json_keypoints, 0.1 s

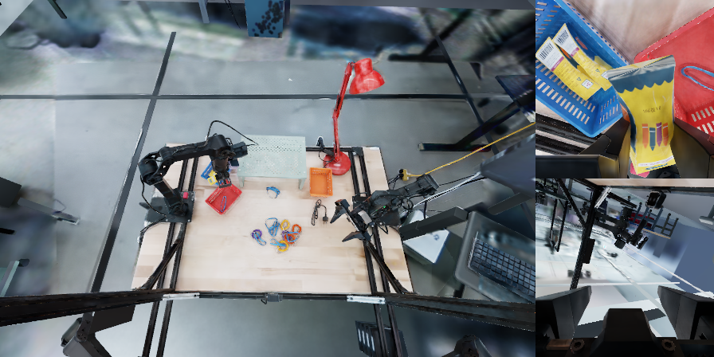R -127 -249 198, -59 81 -2, -76 -56 -32, 79. L 131 254 140, -1 22 -98, -94 -34 -6, 24. Camera -307 26 1043, 43 0 -90, 1 -100 0
{"right": {"points": [-56.7, -345.8, 199.6, -89.6, -221.0, 213.8, -165.2, -276.7, 181.7]}, "left": {"points": [132.2, 227.4, 257.1, 110.0, 246.2, 138.6, 151.4, 261.0, 141.4]}}

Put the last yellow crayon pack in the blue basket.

{"right": {"points": [-56.6, -345.7, 199.5, -89.5, -220.9, 213.5, -165.1, -276.6, 181.4]}, "left": {"points": [201.7, 253.0, 267.1, 183.5, 266.7, 148.8, 199.8, 278.3, 149.4]}}
